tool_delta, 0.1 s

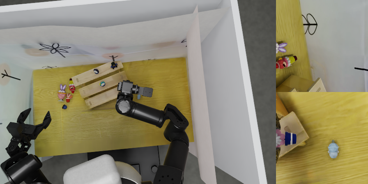R -79 1253 166, -9 99 9, -18 7 -98, 27. L -509 1114 50, 12 58 81, 99 -2 -14, 92. Camera 1349, -1 99 12, 100 1 0

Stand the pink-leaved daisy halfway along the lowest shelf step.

R476511498496484502473
